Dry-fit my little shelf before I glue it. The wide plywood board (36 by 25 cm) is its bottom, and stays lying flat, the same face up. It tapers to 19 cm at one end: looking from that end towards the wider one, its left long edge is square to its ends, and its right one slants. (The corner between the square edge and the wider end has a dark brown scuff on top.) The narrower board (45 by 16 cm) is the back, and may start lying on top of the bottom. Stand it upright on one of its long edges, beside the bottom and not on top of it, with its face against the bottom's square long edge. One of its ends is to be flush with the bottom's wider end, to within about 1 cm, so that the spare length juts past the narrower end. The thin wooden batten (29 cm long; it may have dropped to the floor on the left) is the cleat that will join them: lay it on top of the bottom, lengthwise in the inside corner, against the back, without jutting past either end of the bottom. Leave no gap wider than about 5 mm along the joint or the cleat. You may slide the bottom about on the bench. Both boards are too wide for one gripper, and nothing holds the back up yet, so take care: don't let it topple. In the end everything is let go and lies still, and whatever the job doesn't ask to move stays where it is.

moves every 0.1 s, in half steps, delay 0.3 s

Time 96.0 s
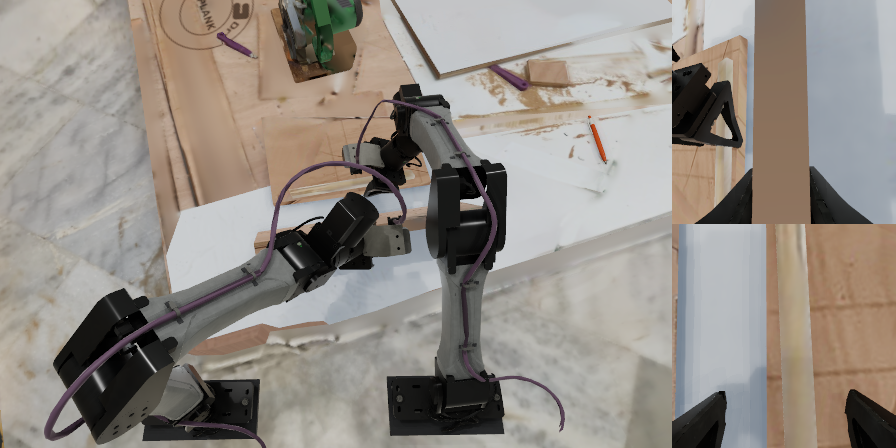C567 R513698362448585494484498599063 L517675324547571552514552416022

R499524486493498493500
R499522486493498493500
R499518488493498493500
R501516488492498495500
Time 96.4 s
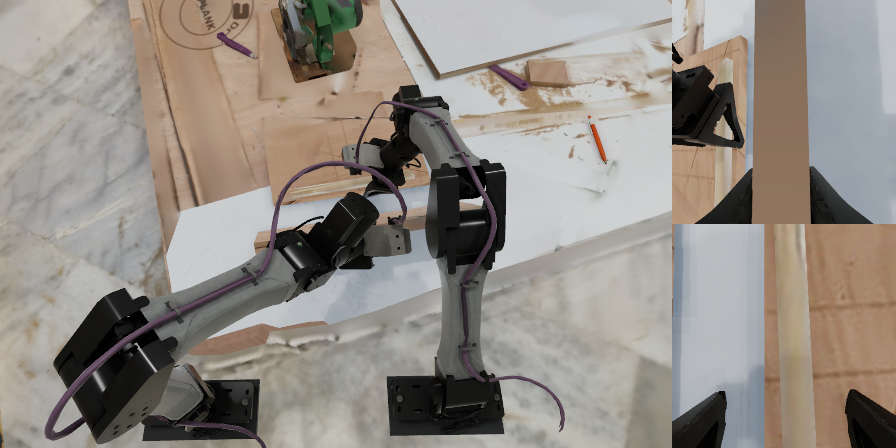C567 R513698362449586494484497599063 L517675324547571552514552416022

R503510490494500497500
R503502494
R502496498
R502496498
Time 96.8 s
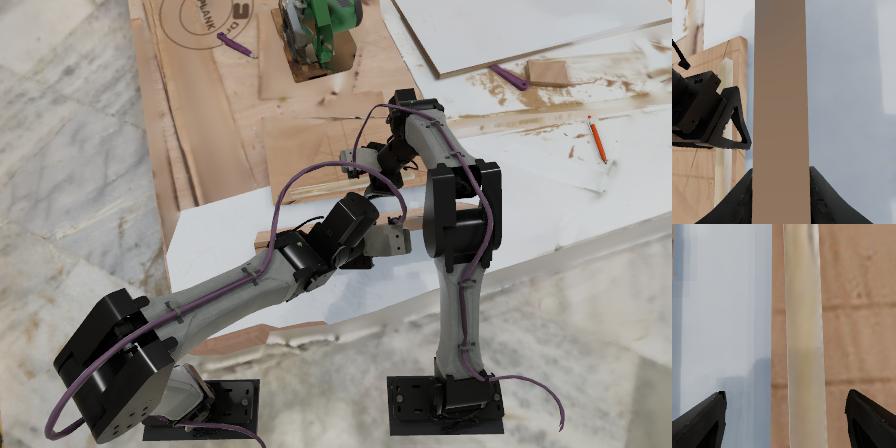C567 R513701361451587492483500599063 L517675324547571551514552416022

R502496498
R502496498
R502496498
R502496500
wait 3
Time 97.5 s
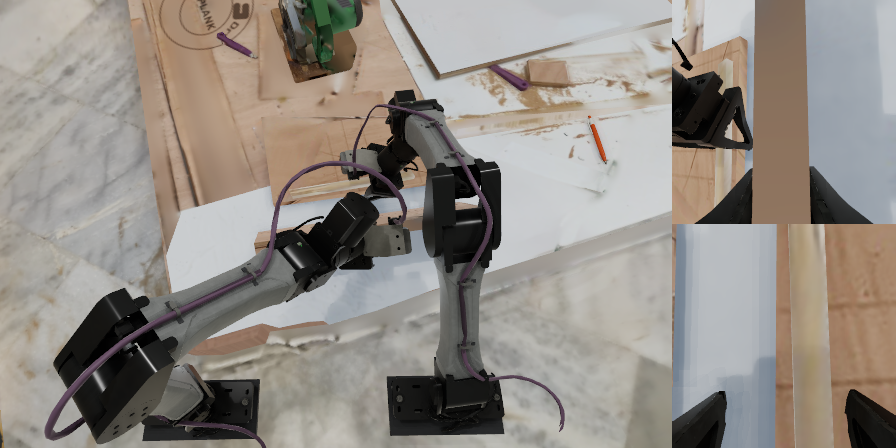C567 R513701360451587491483501599063 L517675324548571551514552415022

hold
hold
R498498504
R498498504502500500460
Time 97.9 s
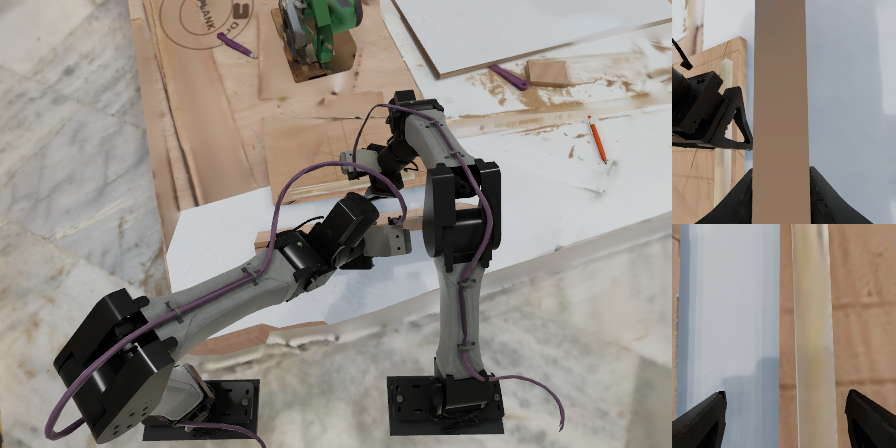C567 R513701360451587490483502599063 L517675324548571551514552415022

R500498504502500500460
R500498504502500500460
R500498504502500500476
R500498504502500500483
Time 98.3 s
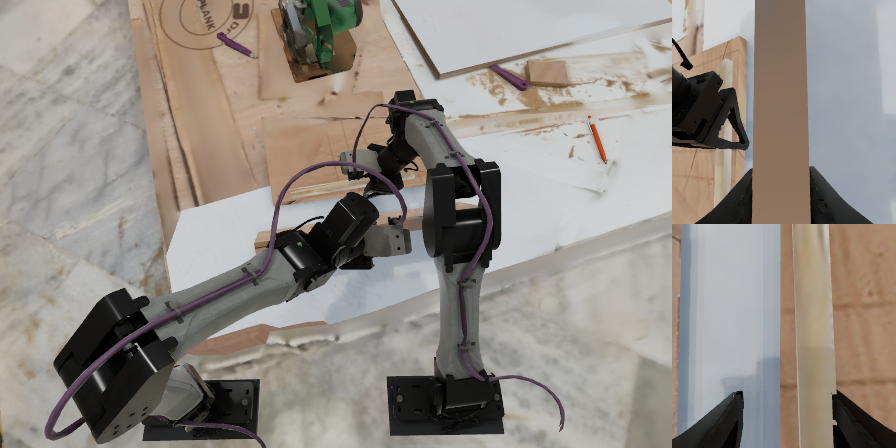C567 R513701360451587490483502599034 L517675324548571551514552415022

R500498504502500500483
R500498504502500500483
R498498504
R500498504
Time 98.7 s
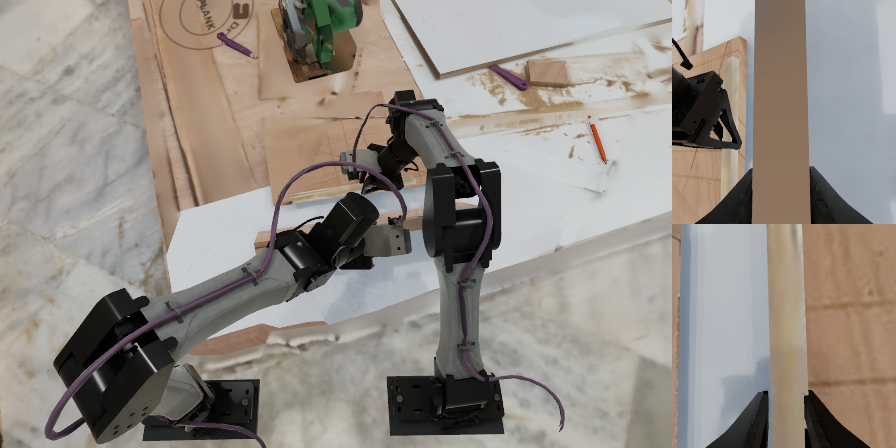C567 R513701360451587490483502599018 L517675324548571551514552415022

hold
hold
hold
hold
R498500502502500500521
R498500502502500500521
R500500500500500500519
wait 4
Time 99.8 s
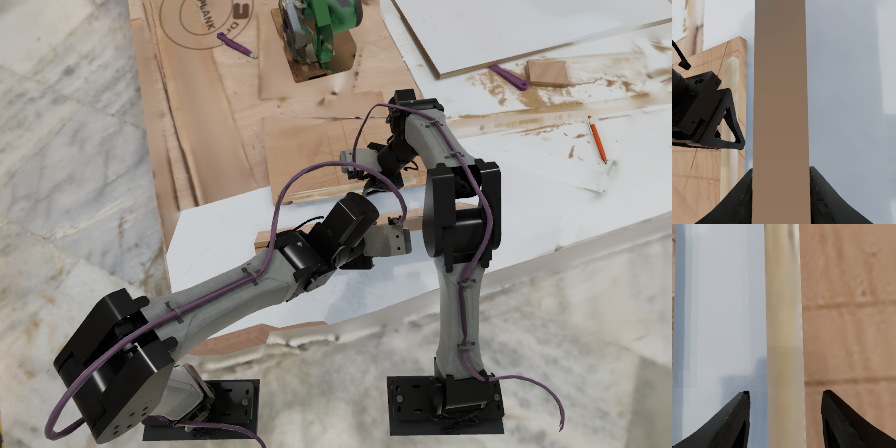C567 R513701360451587491483501599038 L517675324548571551514552415022

R500488498
R502476498
R506448499
R510424499498502502500
R526414499498512504500
R540412500495522508500
R560416500491536511500 L500498502
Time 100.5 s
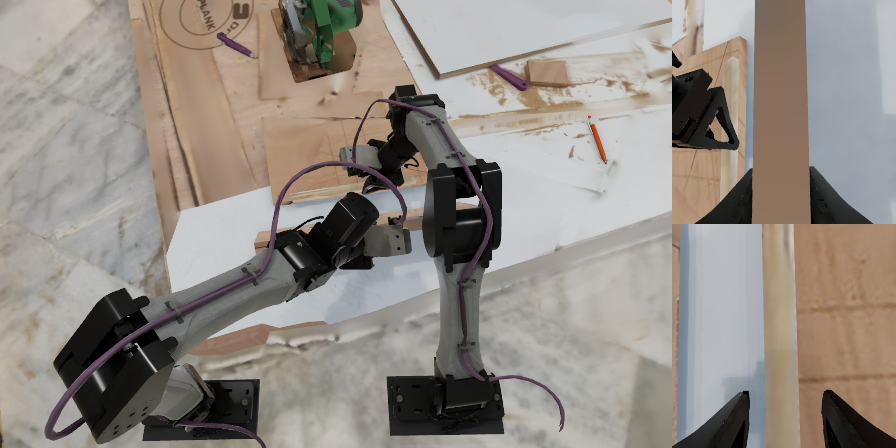C567 R513697361451587491483501599038 L517675324548571551514552415022

R565414511492544515500 L502498504498500500490
R565414515494548519506 L503496510492500499490
R561414516496550522506 L507494515488500499490
R559414516496550522506 L506498519482500498490
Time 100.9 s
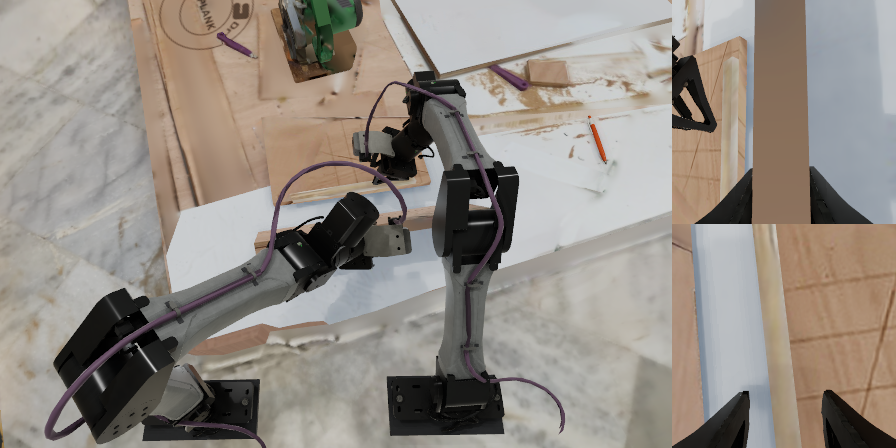C567 R521689363450586495495503600038 L517675324548571551514552415022

R556414518496552522500 L500502522476498500490
R556414518496552522500 L498506520472498499490
R558414520498552522500 L498510516470500499490
R560414522498552522505 L499512510468500499490
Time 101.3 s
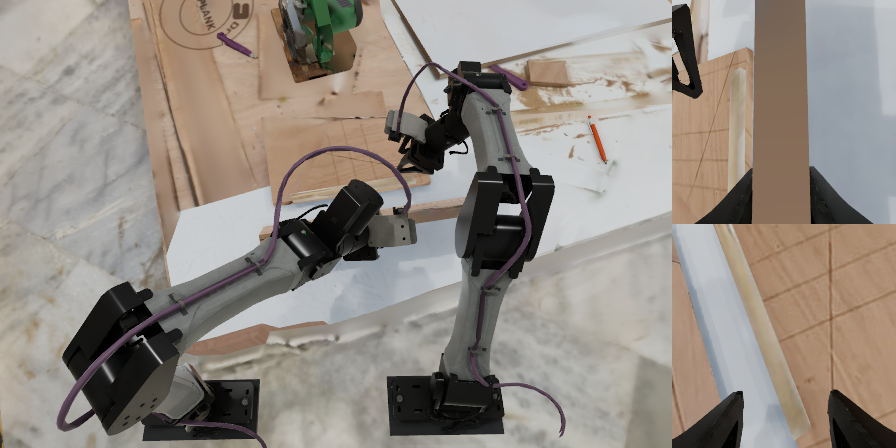C567 R534681366444583506521508597045 L520672328550572549514549414022

R560412522500552522505 L499514506466500499490
R560412524500552522506 L501514506466500499490
R560410524500552522500 L499514506466502499490
R560410526502550520500 L500514504464502498490
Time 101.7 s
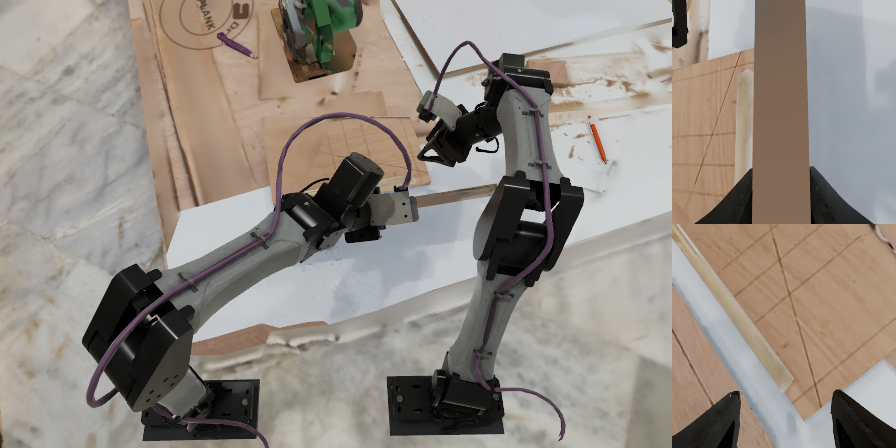C567 R545673369442579518546514587049 L521671334550575543516541410022

R562410524500550520500 L498514504464502498490
R558416522500548520505 L498516498462502498490
R550422519500544518505 L499518494464502498490
R539440514498538518500 L497520486466502499490
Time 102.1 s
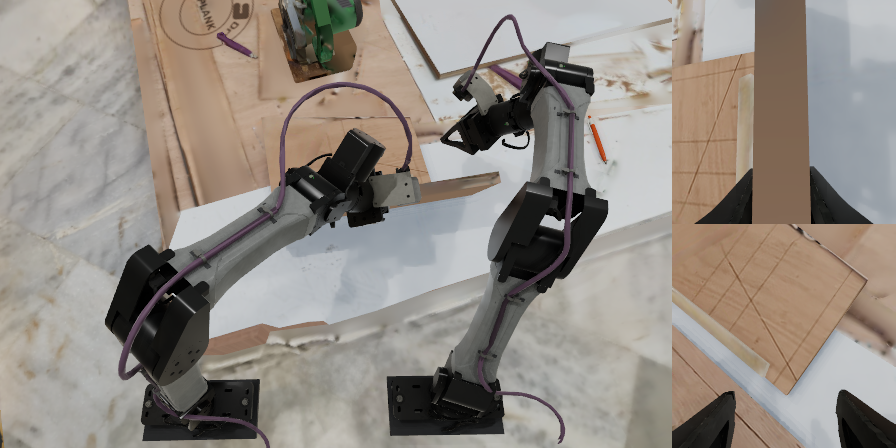C567 R557665373443576532567520571053 L522670339551578536517532407022

R529452513498530516500 L496522481466502499490
R523456512501524514500 L496520479468502499490
R521462512503520512500 L496518481468500499490
R517474510501516510500 L496518479470500499490
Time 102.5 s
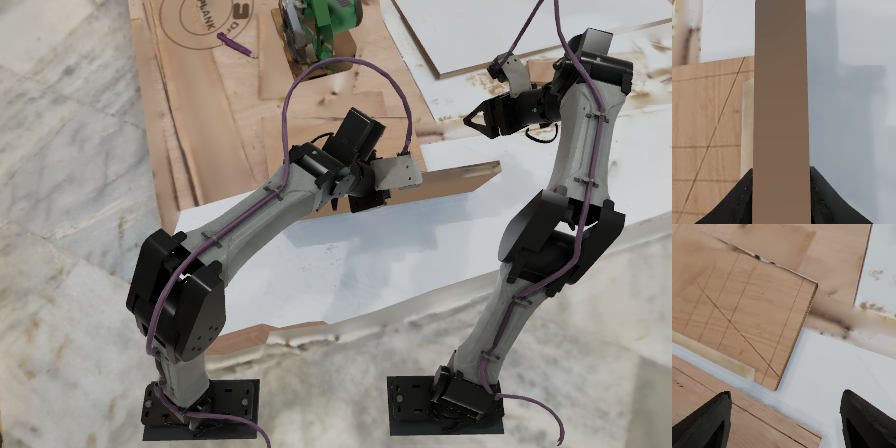C567 R567656376448574543580526554058 L523669344552580529517524404022

R515482510501514510500 L494518477472500499490
R509484511503508506500 L493518473474502499490
R509486511503506506500 L494518475472502499490
R509486511504506504500 L496518481470502497490
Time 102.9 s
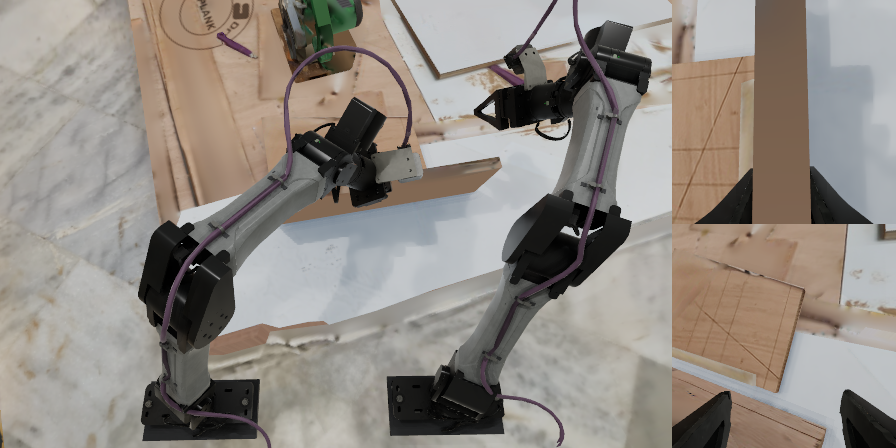C567 R571652376450572547585530544058 L524670346553581525518519403022

R511490511503506506500 L498518484470502497490
R507500511501504506500 L496518479470502497490
R505504509 L495520473470502499490
R501504510 L493518467472502499490
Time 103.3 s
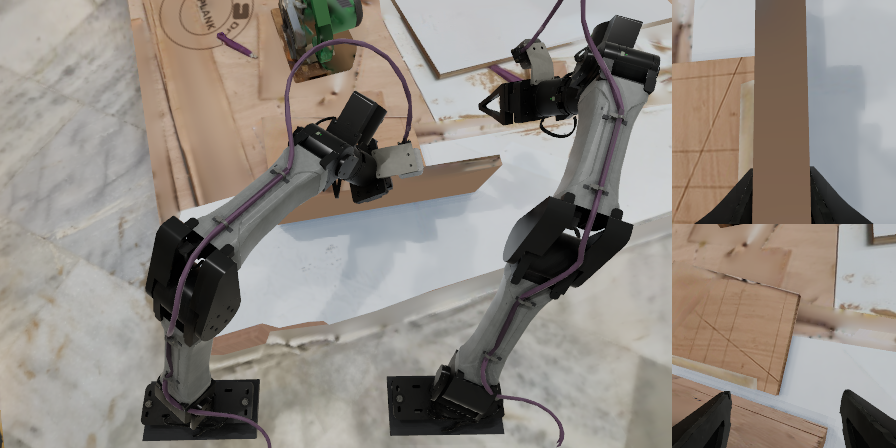C567 R572649377451572550586531540058 L524670347553582522518515403022

R501504510 L494518463474502499490
R501502510 L494518463476502500490
R501502510 L494516465476502500490
R499502508 L494516465476502498490
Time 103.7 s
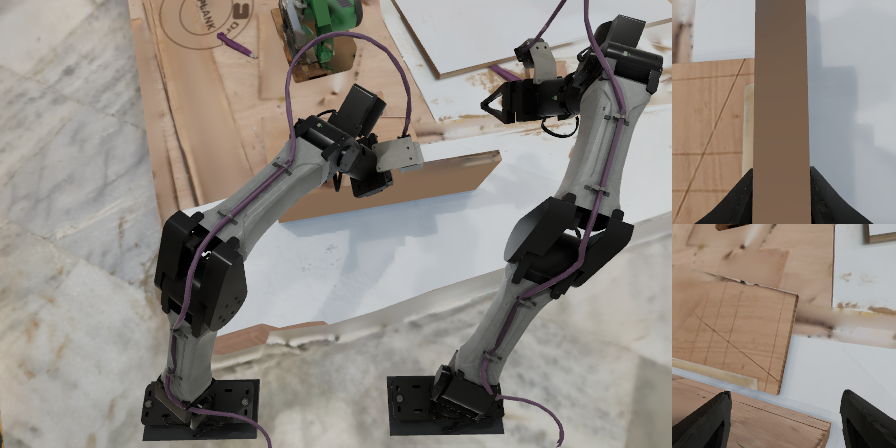C567 R573649377451572550587532539058 L525670349554582520518513402022

R499500506 L495514469478502498490
R500496504 L496512476484500498490
R502498504 L498512484490500501490
L497508490494500501490
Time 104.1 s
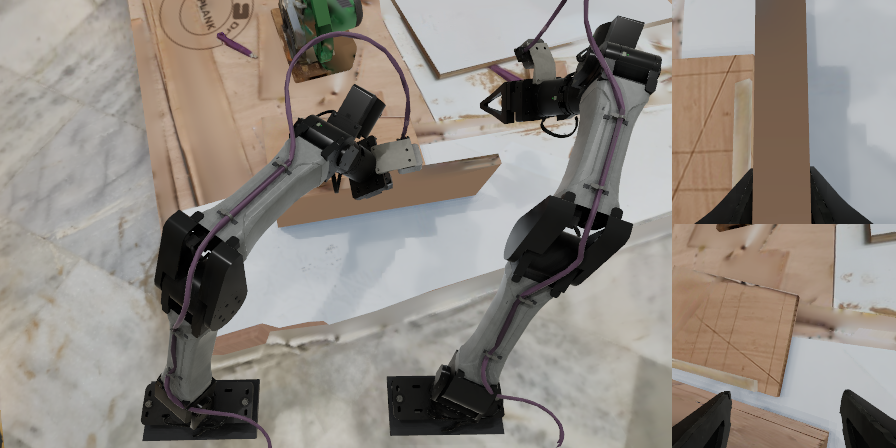C567 R573650378450571550586533539058 L524670347554583516517508402022

L499508494
L498508496
L498506498
L498506498
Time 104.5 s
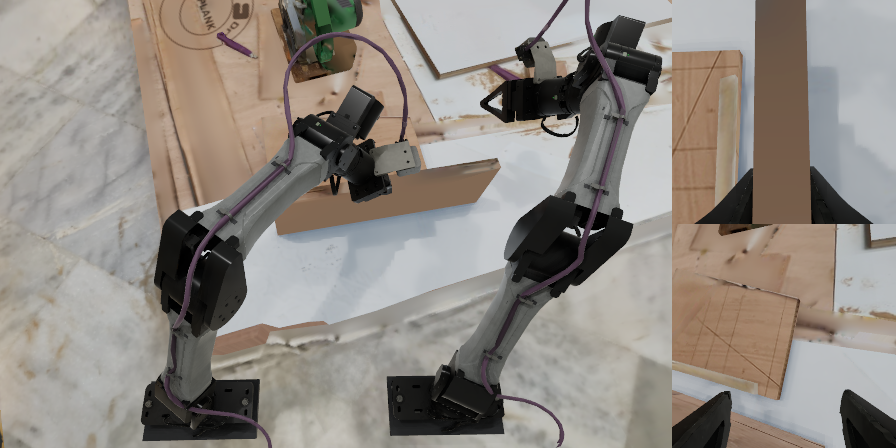C567 R573649378450570551586533539058 L524671345554583512518503402022

L498504498
L498504498
L498504498
L498504498
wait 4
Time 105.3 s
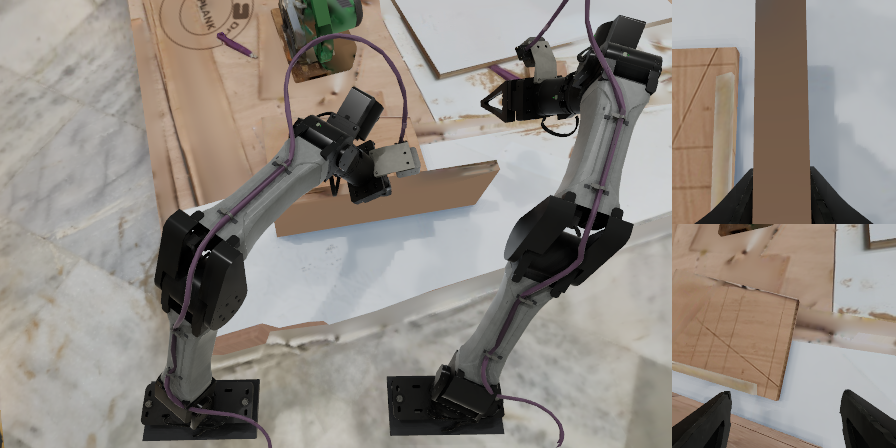C567 R573649378450570551586533540058 L524672344554583511518502402022

hold
L500498502
L500498504
L499498508
L499498512
L498496516
L498496522
L497490526
L495490526
L495490526
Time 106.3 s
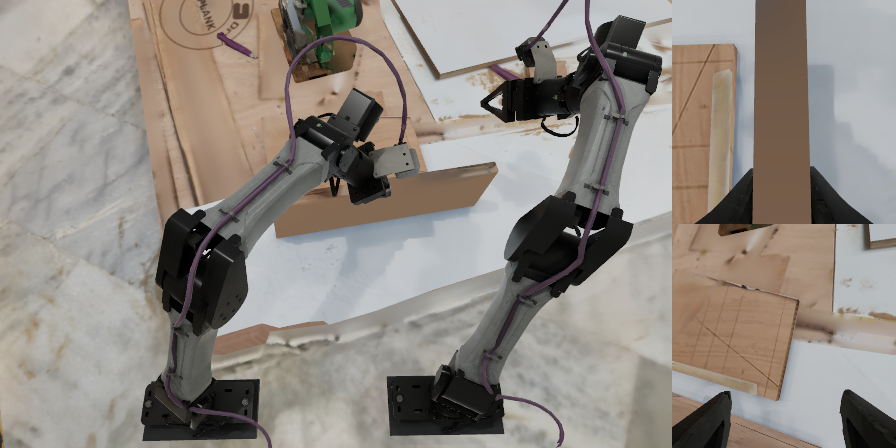C567 R573649378450570551586533539058 L524673345554584511518501402022

L496490524
L496490524
L496490522
L496490522
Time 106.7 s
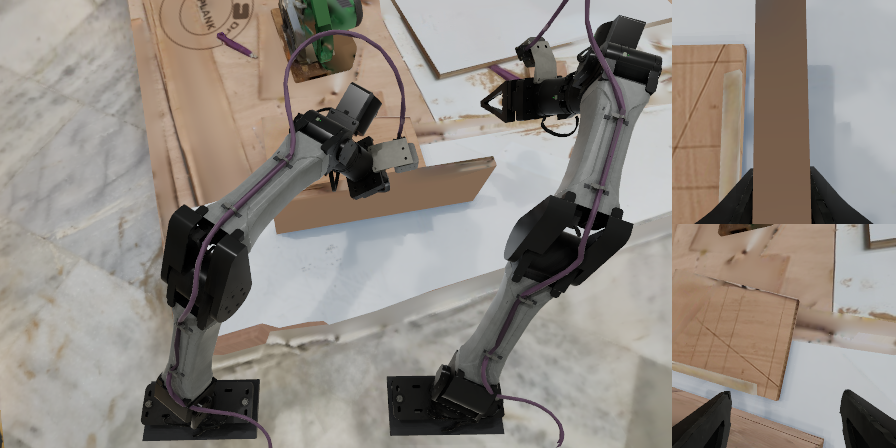C567 R573649378450570551586533539058 L523673348554584511518501402022

L496490522
L496490522
L494492521500502498490
L494492519
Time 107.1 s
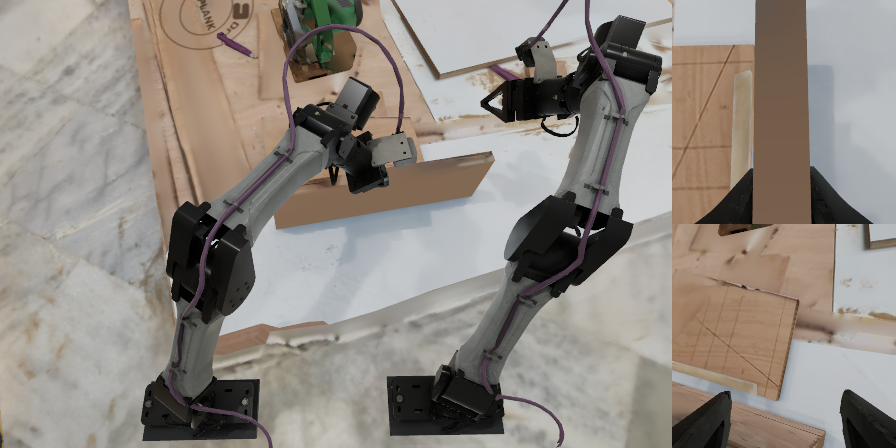C567 R573649378450570551586533539058 L523673350554584511518502402022

L494492518
L496490516
L499490514
L499490512
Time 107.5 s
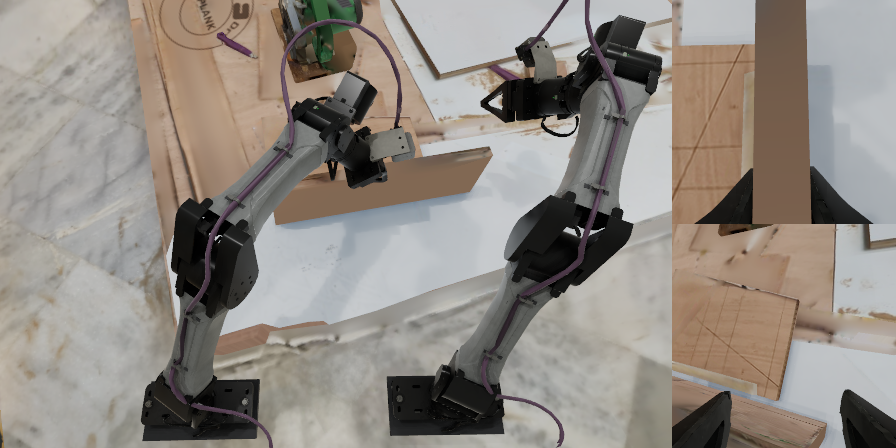C567 R573649378450570551586533539058 L522673353554584511519502402022

L499492512
L499492512
L499492514
L497492514
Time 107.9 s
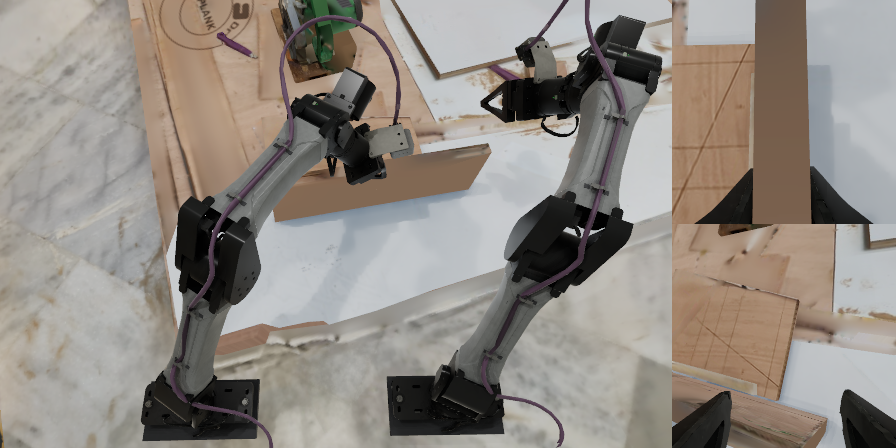C567 R573649378450570551586533539058 L522673355554584511518501402022

L497492514
L497492512
L497492512
L497492512498502500490
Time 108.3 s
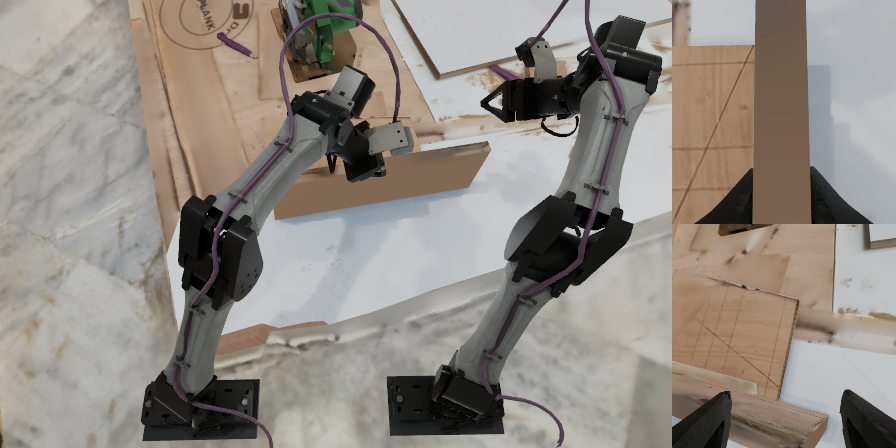C567 R573649378450570551586533539058 L522673356554584511518501402022

L497492512
L497494512
L495494510
L493494507
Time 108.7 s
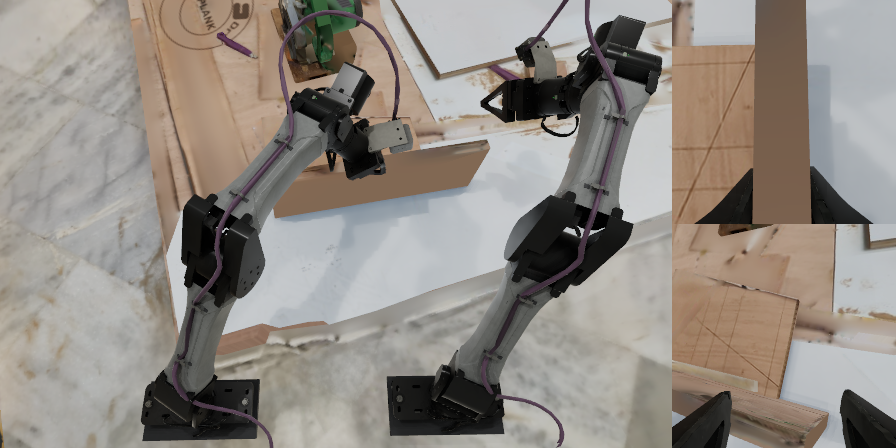C567 R573649378450570551586533539058 L522673357554584511518501402022

L493494507
L493494507
L493494507
L493494507
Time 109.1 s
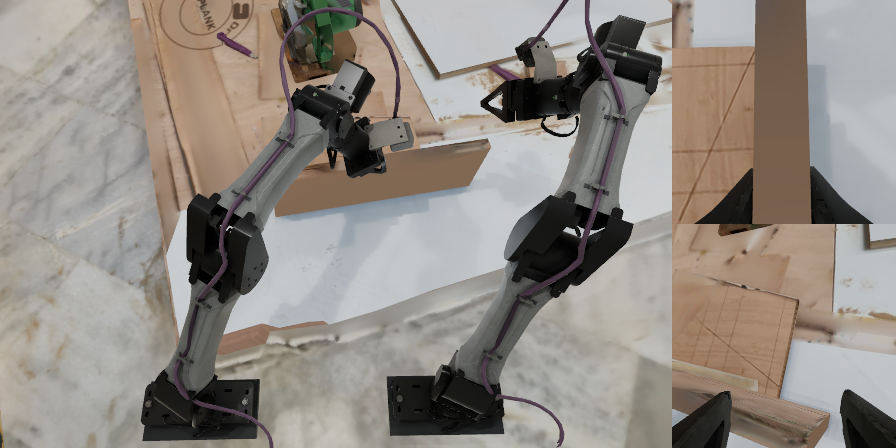C567 R573649378450570551586533539058 L522673358554584510518500402022

L495494506
L495494506
L497496506
L500496504
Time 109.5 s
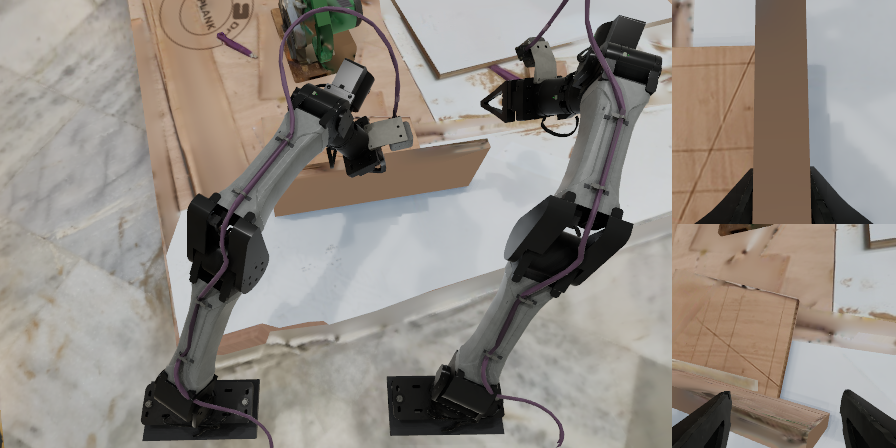C567 R573649378450570551586533539058 L522673358554584509517499402022

L502498504
L502498504
L502498504
L502498504
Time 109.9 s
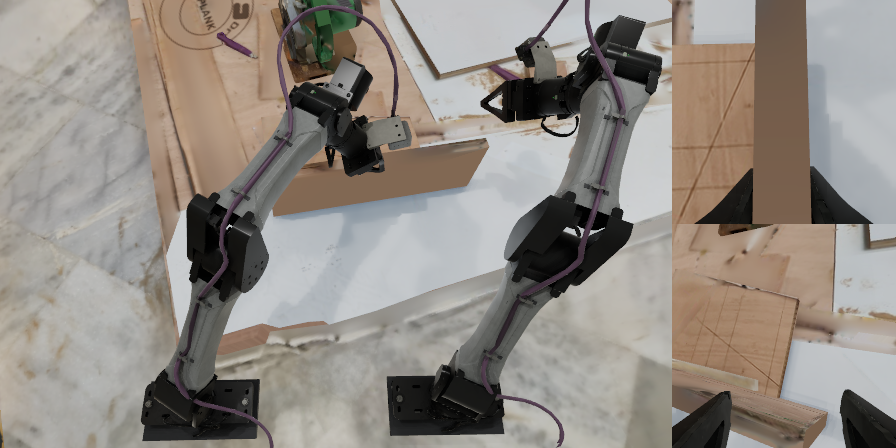C567 R573649378450570551586533539058 L521672358554584509518499402022

L502498504
L502498504
L502498504
L502498504
L502498504
L502498504
L502498504
L502498504
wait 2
L500500502502500500520
L500500500502500500520
L498500500500500500518
L490514483489498505500
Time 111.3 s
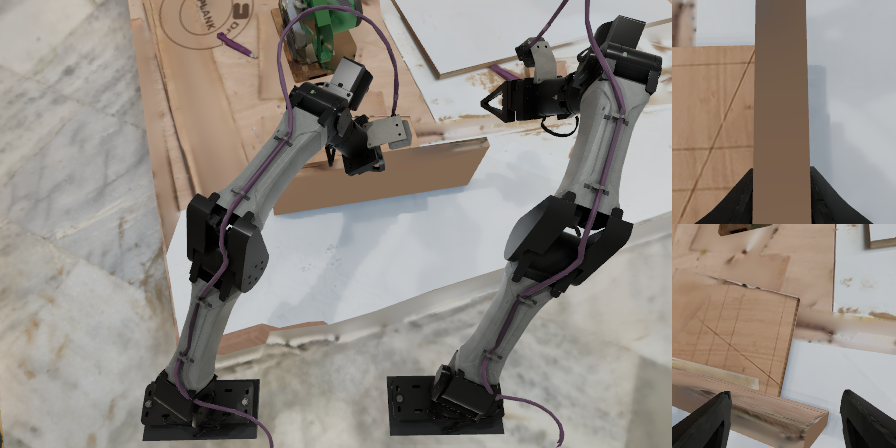C567 R573649378450570551586533539058 L521672359554584510517500402023

L487518474487498507500
L487518474487498507500
L485518474487498507518
L486512480489498507518
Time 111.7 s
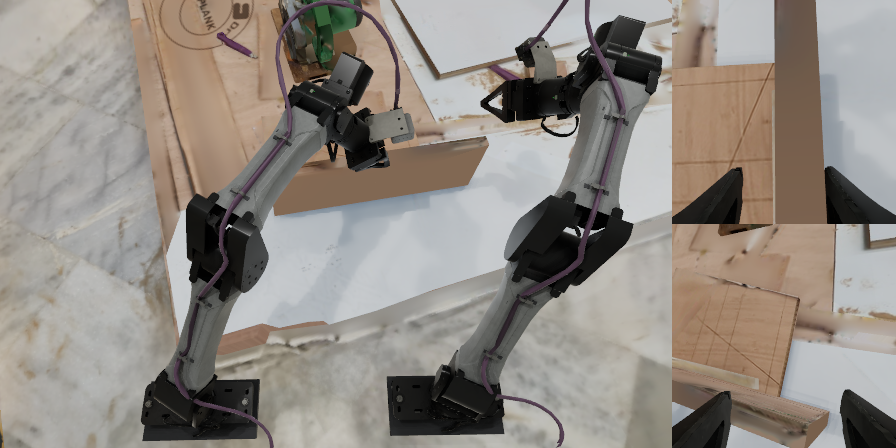C567 R573649378450570551586533539058 L523670362557581515517506402041

L484500484491498505511
L479488488494498503500
L471466491
L465448492
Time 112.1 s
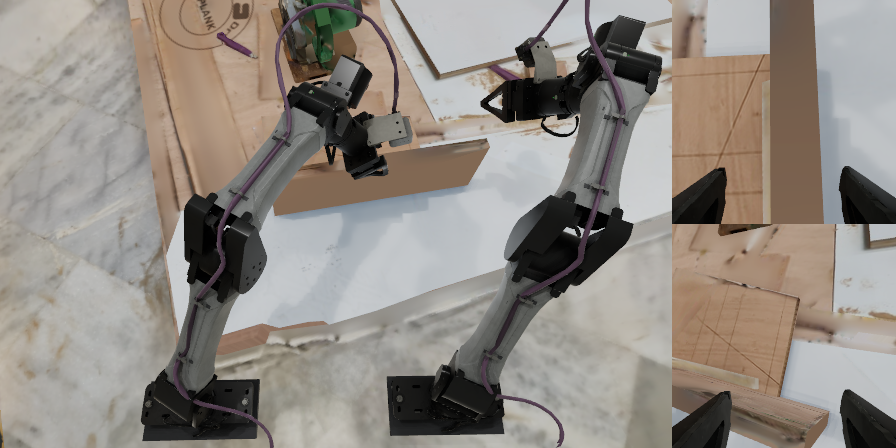C567 R573649378450570551586533539058 L522671360556582512517503401058

L461430490
L457420486
L462428482
L468442481
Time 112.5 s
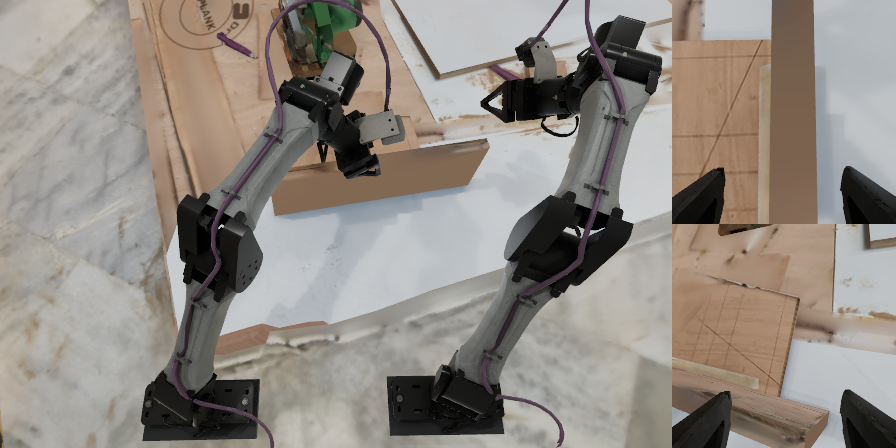C567 R573649378450570551586533539058 L517668359554584511519500402060

L482468482496504502500
L492490483494506501500
L499506486494506501500
L501520490494504501500
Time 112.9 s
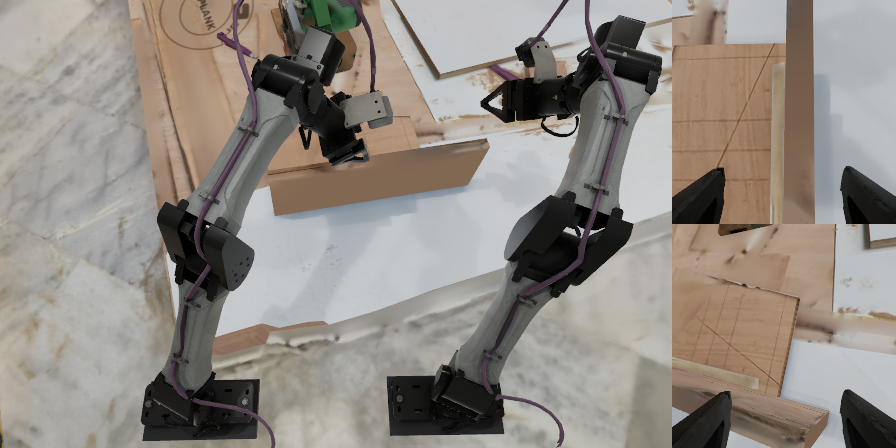C567 R573649378450570551586533539058 L511656359555582514520503402060

L503524494494502501500
L502520496
L506504501
L506502503
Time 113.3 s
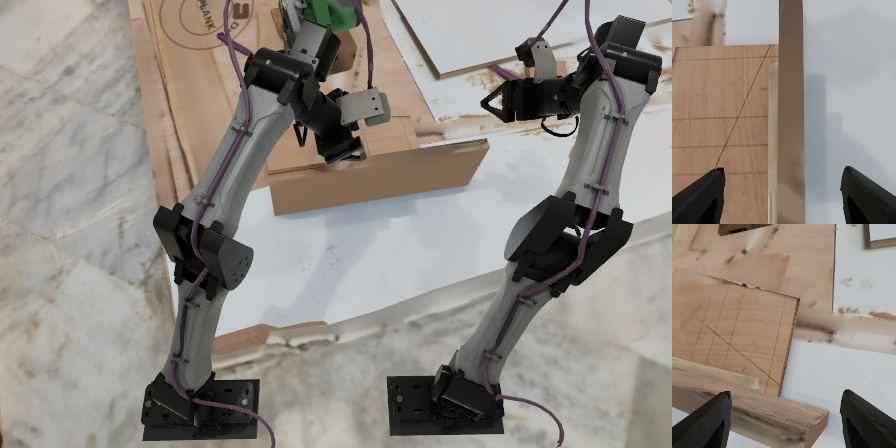C567 R573649378450570551586533539058 L510654357555583512519502402060

L504502502
L504502502
hold
hold
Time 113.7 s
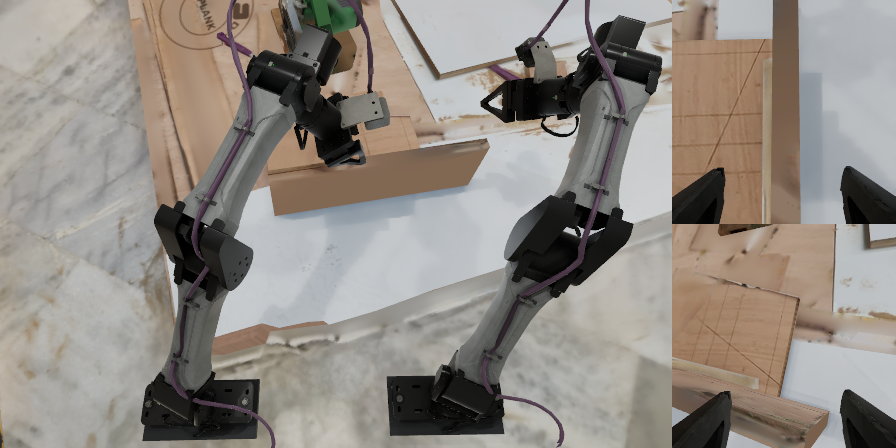C567 R573649378450570551586533539058 L510655357555583511518501402060

hold
L500504498
L500504498
hold
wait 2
